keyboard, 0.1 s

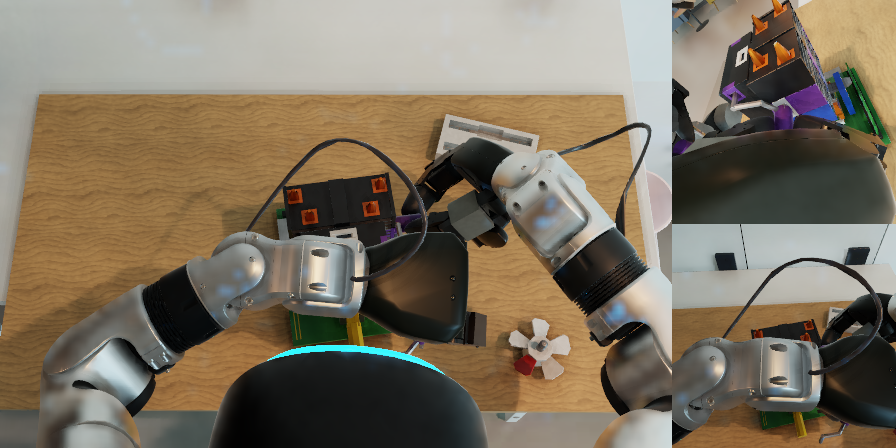R 68 750 310, -84 45 -30, -5 50 87, 13, tips -30 75 133, -27 95 125, -56 40 57. L 72 732 207, 10 99 7, 97 -9 -24, 13, tips 0 73 129, 3 93 132, 43 42 57. Camera 859, -1 92 38, 100 1 0

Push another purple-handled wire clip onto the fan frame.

R> x13 L> a10 r5 w2 k2 q3 l2 x13
